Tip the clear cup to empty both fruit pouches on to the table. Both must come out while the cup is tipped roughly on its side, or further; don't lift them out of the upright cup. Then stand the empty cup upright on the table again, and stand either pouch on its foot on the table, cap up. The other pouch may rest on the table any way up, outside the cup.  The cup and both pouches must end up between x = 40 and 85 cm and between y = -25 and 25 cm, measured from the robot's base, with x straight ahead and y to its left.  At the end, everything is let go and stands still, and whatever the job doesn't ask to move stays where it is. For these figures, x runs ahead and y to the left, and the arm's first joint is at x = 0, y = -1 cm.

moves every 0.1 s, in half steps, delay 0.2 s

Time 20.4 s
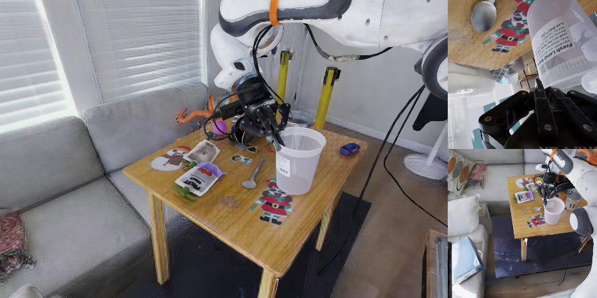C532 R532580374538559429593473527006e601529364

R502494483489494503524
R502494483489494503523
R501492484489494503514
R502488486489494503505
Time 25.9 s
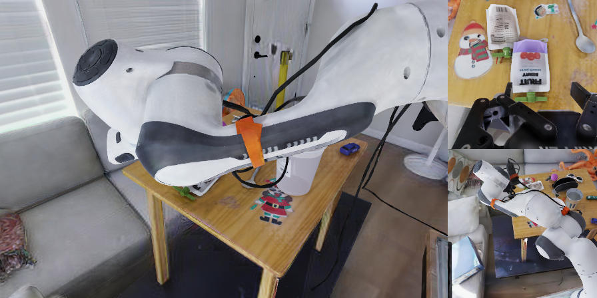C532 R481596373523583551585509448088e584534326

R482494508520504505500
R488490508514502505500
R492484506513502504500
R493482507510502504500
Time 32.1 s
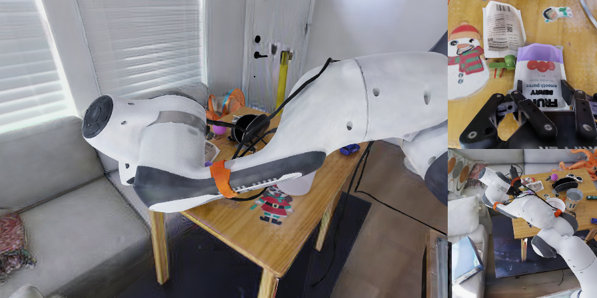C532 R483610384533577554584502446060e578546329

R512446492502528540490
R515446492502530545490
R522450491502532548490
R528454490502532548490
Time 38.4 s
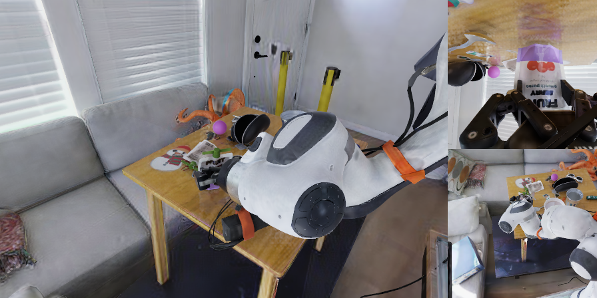C532 R493595377462542582410503457060e618504322

R503496500
R503496500
R504502501
R506508500
R506512500
R504516501
R501512501
R500508500
R497506500499500501528
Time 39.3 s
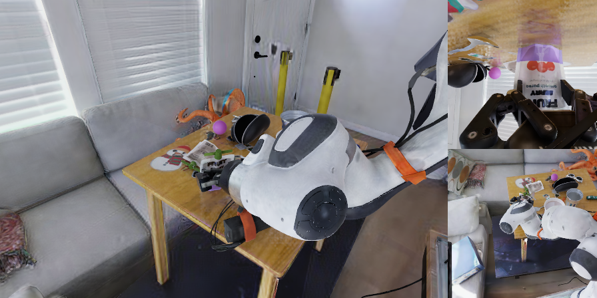C532 R494596377462542582410503457060e618504323

R497506500499500501528
R497506500497500500528
R497506500499500499521
R497506500499500499512
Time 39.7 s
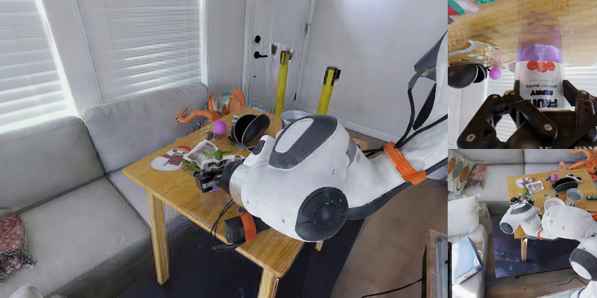C532 R494596377462542583410502457076e618504323

R497506500
R497506500
R497506500
R497506500
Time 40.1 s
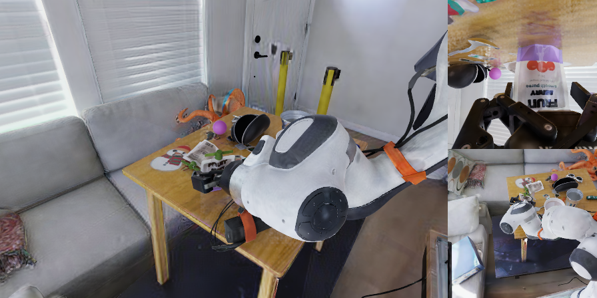C532 R494596377462542583410502457088e619504322

R497506500
R497506500
R497506500
R497506500
R505496483
R514486464
R523470445
R534452431
R547436423
R555424420
R549440444
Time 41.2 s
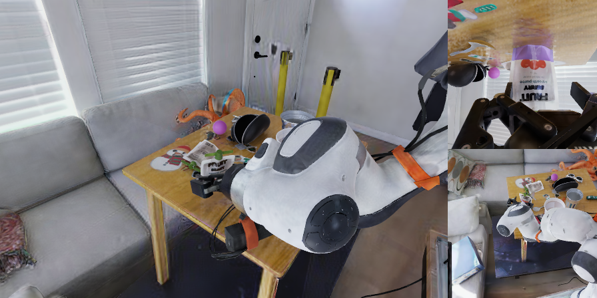C532 R495593369461542582410501457088e622503322

R540460469
R529482492
R523492502
R516496501
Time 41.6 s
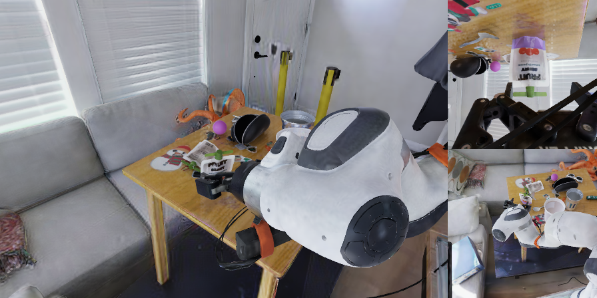C532 R499586362461542582410501457088e628501322

R511496500
R508496500
R507494498
R507494498
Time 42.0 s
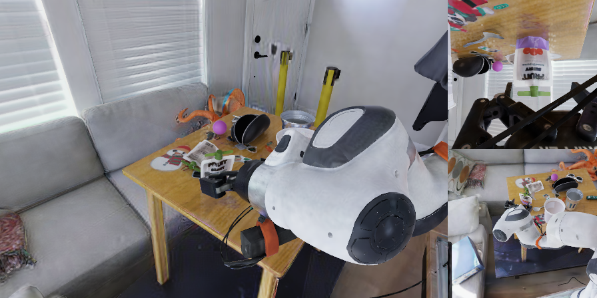C532 R500586362462542582410502457088e629500323

R507494498
R507494498
R507494498
R507494498
R504496498
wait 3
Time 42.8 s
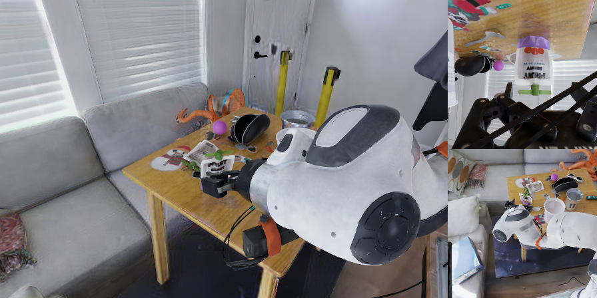C532 R501585362462542582410502457088e630500323

hold
hold
hold
hold
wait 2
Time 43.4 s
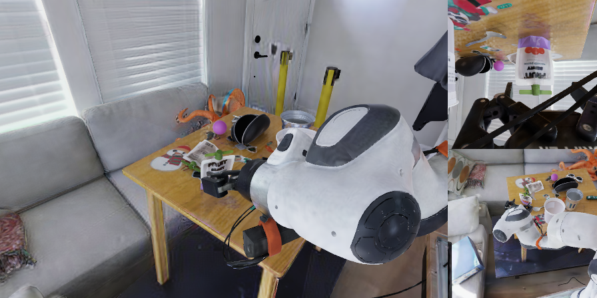C532 R501585362462542582410502457088e630500323

hold
hold
hold
hold
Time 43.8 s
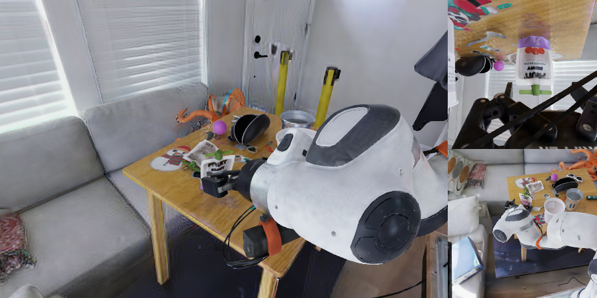C532 R501585362462542582410502457088e630500323

hold
hold
hold
hold
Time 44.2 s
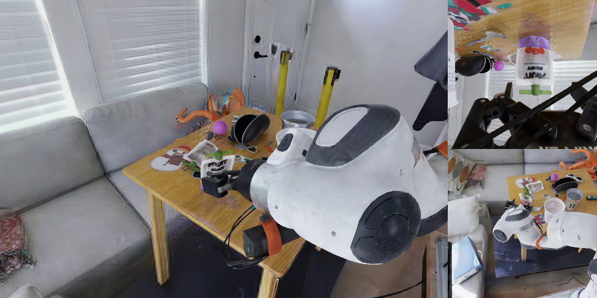C532 R501585362462542582410502457088e630500323

done
